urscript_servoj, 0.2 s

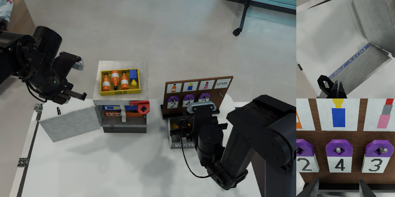R joints 28 117 22 80 23 5, 383 -171 110, 96 8 -27, 8 -100 0, 46. L joints -16 99 88 -63 0 8, 369 200 220, 21 -9 -97, -40 -92 0, 0. Camera -28 -5 780, 57 -3 -82, -4 -100 1
servoj([0.4825, 2.0347, 0.3889, 1.4019, 0.4078, 0.0929]) # right
rq_move(123) # right
servoj([-0.2731, 1.7271, 1.5351, -1.0973, 0.0056, 0.1465]) # left
rq_move(255) # left

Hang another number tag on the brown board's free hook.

servoj([0.4832, 2.0294, 0.3903, 1.4078, 0.4127, 0.0876]) # right
rq_move(121) # right
